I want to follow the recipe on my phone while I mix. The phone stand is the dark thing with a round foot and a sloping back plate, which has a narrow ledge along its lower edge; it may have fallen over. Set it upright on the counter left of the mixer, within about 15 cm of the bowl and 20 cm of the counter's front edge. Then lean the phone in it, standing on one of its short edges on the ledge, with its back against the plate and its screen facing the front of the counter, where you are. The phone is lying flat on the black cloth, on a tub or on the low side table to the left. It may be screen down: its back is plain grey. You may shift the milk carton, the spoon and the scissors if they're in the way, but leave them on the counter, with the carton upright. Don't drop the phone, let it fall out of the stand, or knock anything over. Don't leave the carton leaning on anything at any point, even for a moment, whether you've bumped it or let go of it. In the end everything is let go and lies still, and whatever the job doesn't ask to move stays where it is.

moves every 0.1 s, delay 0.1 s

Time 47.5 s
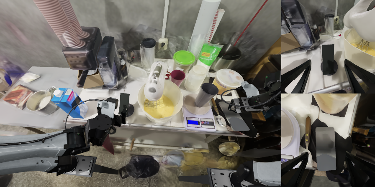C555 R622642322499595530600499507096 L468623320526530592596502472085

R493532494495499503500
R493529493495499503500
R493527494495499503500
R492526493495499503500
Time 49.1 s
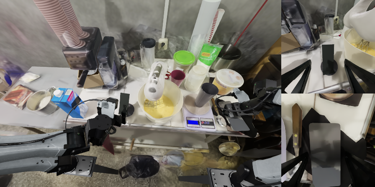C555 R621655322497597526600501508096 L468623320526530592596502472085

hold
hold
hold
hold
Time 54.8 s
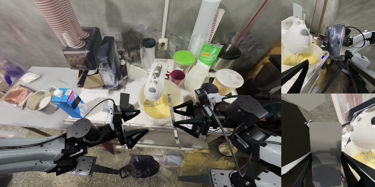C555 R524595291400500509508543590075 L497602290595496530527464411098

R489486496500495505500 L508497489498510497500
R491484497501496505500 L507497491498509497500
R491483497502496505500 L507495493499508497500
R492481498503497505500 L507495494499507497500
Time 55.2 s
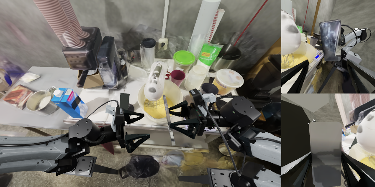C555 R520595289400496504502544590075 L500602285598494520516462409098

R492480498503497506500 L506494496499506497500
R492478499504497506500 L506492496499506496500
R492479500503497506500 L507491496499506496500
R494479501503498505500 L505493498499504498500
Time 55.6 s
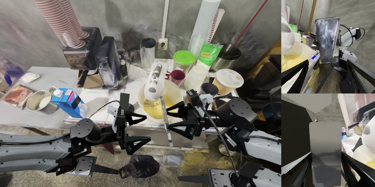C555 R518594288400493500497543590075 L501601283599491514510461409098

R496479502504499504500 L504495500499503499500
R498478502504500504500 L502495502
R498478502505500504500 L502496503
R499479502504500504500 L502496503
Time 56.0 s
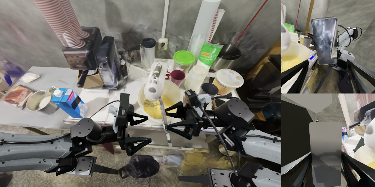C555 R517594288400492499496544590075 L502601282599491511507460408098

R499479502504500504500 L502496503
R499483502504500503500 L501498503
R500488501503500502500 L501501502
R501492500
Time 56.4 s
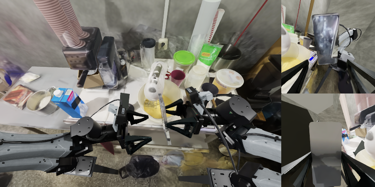C555 R516591289401490499494542591075 L502599283599490511506460409098

R501496499
R501497499
hold
hold
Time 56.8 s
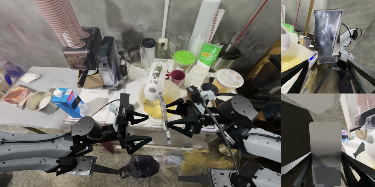C555 R516589289401489498494540591075 L502600283599490511506460409098

hold
hold
hold
hold
hold
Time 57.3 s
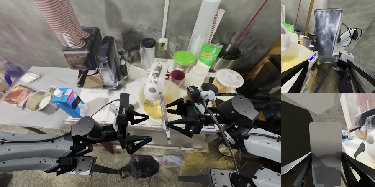C555 R516589289401489498494540591075 L502600283599490511506460409098

L512498501500499499500
L522497502
L519497502500499498500
L518495500
L518495500501499497500
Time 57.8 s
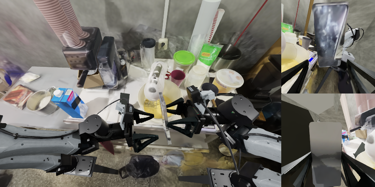C555 R516589288401489498494540591075 L508600284599490511506460409098

L519495499
L514497499
L511497499
L509496499
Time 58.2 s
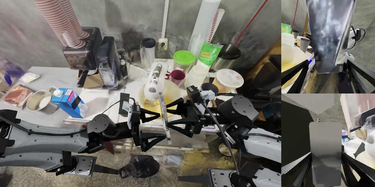C555 R516589288401489498494540591075 L514599285599489510505460409098

L509496499
L509497498500499498500
L509497498
L509498498
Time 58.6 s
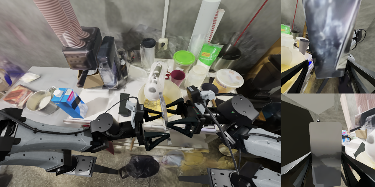C555 R516589288401489498494540591075 L517598285599488510505460409098

L506498498
L504497498
L502498498
L501498497501499498494
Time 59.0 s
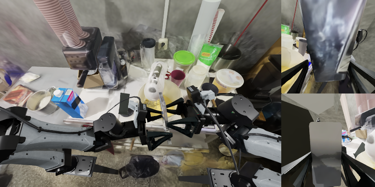C555 R516589288401489498494540591075 L518598285599488511505460409098

L501499497501499498494
L501500497500499499488
L500501498500499500488
L499500500500499500488
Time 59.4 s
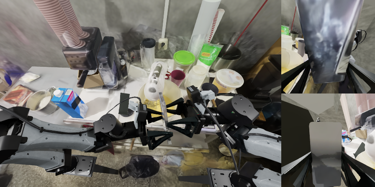C555 R516589288401489498494541591075 L519598285598486511504460409086

L499500501500499500488
L499501502500499500488
L499501502500499500494
L499501502500499500494
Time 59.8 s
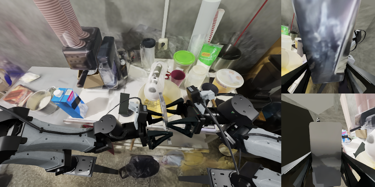C555 R516589288401489498494541591075 L519598284598486510504460408079

L499501502500499500494
L499501502500499500504
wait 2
R500500500500500500521
R500500500500500500521
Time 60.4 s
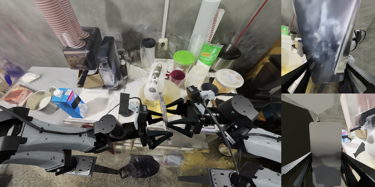C555 R516589288401489498494541591079 L519598284598486511504460409079

R500502500500500500512
R500506501 L499499497
R499507501 L499499496
R499508501 L500499496
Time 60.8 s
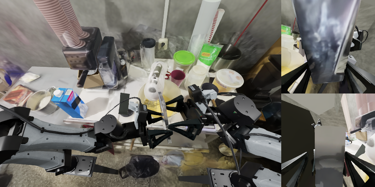C555 R516587288401488498493538592095 L519598285598487513506459409079

R499508501 L500498497
R500506501 L500498497
R511506500 L488501499500499501500
R522507499 L475504501500496503500
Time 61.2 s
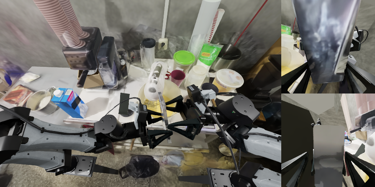C555 R516588289401488498494539592095 L519599285598487513507459409079

R532509497 L467506508499490506500
R536509493500499499500 L466503518500484507500
R529515484503499496500 L467504527500478509500
R521521477507499493500 L467506532500475510500
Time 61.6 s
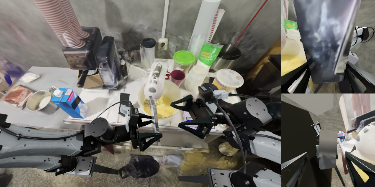C555 R526590290401488501497538592095 L509604285598498520517458411079

R511523472514501491500 L467506534501473510500
R504522472521502491500 L466506534501473510500
R500519474526503492500 L466507534501473511500
R498518479527505492500 L465508533501473511500
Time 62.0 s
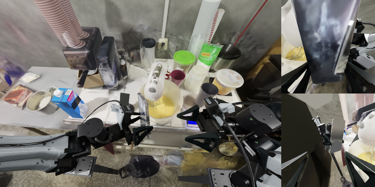C555 R530597281400499500500534594095 L500609293590513541543462418079

R499513490521506495500 L466506533502473511500
R499508500515505497500 L466505532502473511500
R500507504508504498500 L467502532501474511500
R500508503503503498500 L469497533501474510500
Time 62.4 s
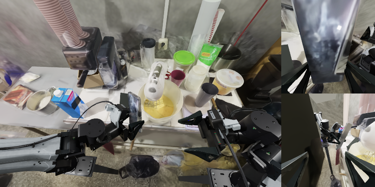C555 R530598276400502503503515599095 L489617301574530561567472432079

R500507501 L472490534502474508500
R500507500 L474486535503473507500
R500505500 L477489535502473509500
R500503500 L478494535501474511500
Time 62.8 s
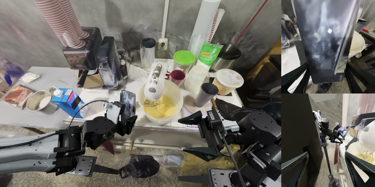C555 R529600277400504505505513599095 L481621308553541574584486448079

L480495534502475512500
L481494534502475512500
L483494533503476511500
L485493531503478509500
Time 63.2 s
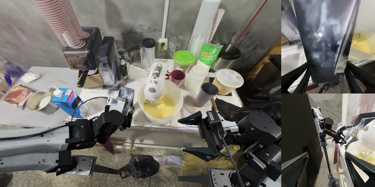C555 R529600277400504505506513599095 L475626316528551581594503466079

L487492527504481507500
L490492523505486504500
L493492520505489502500
L494493517505491501500
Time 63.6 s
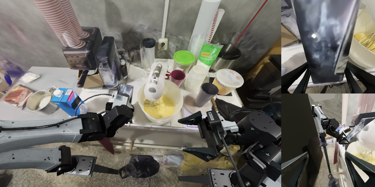C555 R529600277400504505506513599095 L472629322511554583597513479079

L497492516505492500500
L497491515505493500500
L497492515504493500500
L497492516505493500500
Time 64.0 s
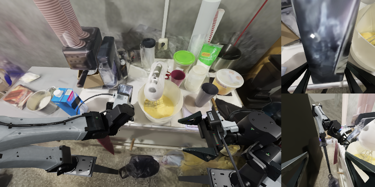C555 R529600277400504505506513599095 L471631324508555583597515482079

L498490514505494500500
L498488511505495500500
L498487510505495500500
L498487509504495500500
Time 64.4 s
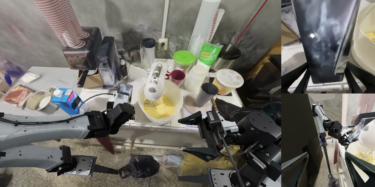C555 R529600277400504505506513599095 L471632326506554584598514483079

L498487509504495500500
L498487509505495500500
L497490507504496501500
L497495504502497501500
L498497503
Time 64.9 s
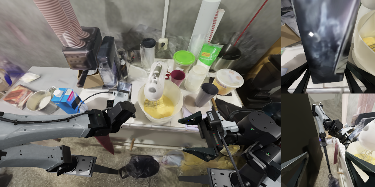C555 R529600277400504505506513599095 L471629328504552586598515487079

hold
hold
hold
hold
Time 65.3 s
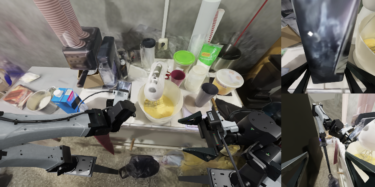C555 R529600277400504505506513599095 L471629328503551586598515488079

hold
L501503501
L501505503
L501506504
L501507504
L501509503
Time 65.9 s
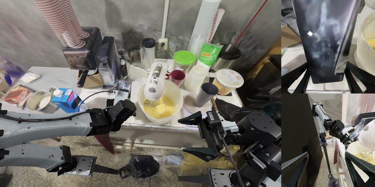C555 R529600277400504505506513599095 L471629330502551586598515489079

L501510502
L500513501499502502500
L499514500498503502500
L498515499498503502500
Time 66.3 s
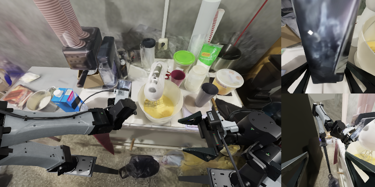C555 R529600277400504505506513599095 L472630332502549587599513490079

L497517497497503503500
L497521496497503503500
L496520495497503503500
L495520494497503503500
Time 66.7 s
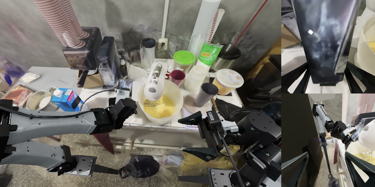C555 R529600277400504505506513599095 L472631333502548587599513490079

L495520494497503503500
L496521494497503503500
L495523494496502503500
L495522494496502503500
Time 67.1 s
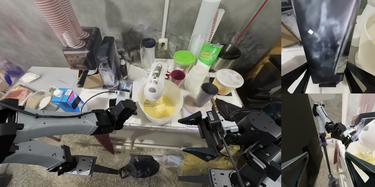C555 R529600277400504505506513599095 L472634333502548587599513490079

L495522494497502503500
L495522494497502502500
L494523493497502503500
L494523493497502503500
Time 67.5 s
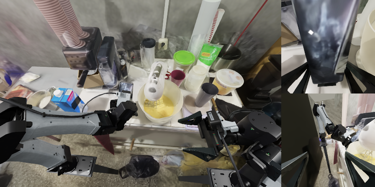C555 R529600277400504505506513599095 L473636333502549587599513490079

L494522493497502503500
L493520493496502503500
L492520492496503504500
L500500500500500500500
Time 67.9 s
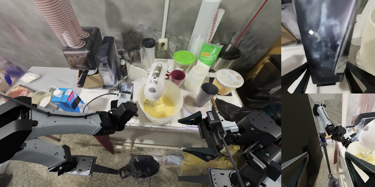C555 R529600277400504505506513599095 L473637333503548588599512490079

hold
hold
hold
hold
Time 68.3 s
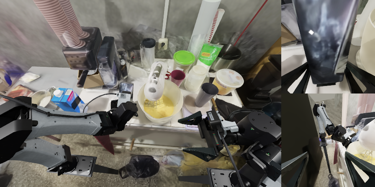C555 R529600277400504505506513599095 L473637334503548588599512490079

L500501500500500500520
L500501500500500500520
L500502499500500500512
L500504498
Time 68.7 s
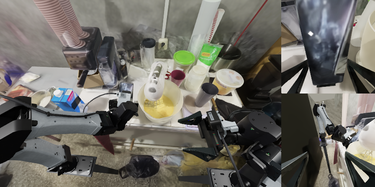C555 R529600277400504505506513599095 L473637334502547588599512491098

L500504498
L500504498
L500500491
L499496484
L498490476
L500483473
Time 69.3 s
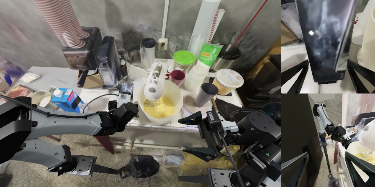C555 R529600277400504505506513599095 L472638332500549587598515491098

L501480476502500496500
L500485485502499495500
L501486488502499495500
L501486488502499496500
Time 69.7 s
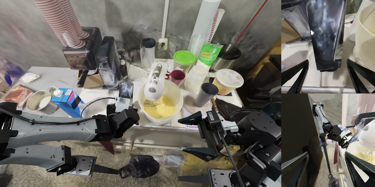C555 R529600277400504505506513599095 L472635325501549587598515491098

L502485488502500497500
L504484490502500496500
L504484491502500496500
L504485490502500496500
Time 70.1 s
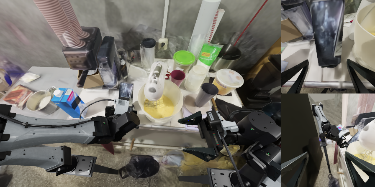C555 R529600277400504505506513599095 L471633322500549587598516491098

L503485490502500496500
L503486492502500496500
L503487495502500495500
L503488497502500496500
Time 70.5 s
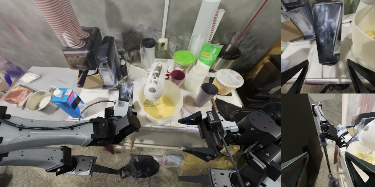C555 R529600277400504505506513599095 L471632319500549587598515491098

L503490497502501497500
L503490497502501498500
L503491497502501498500
L502492498
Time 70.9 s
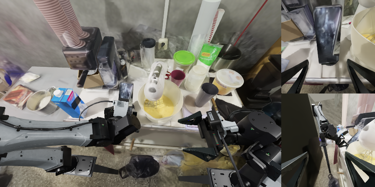C555 R529600277400504505506513599095 L472631319501548588599513491098

L501495499
L501498499
hold
hold
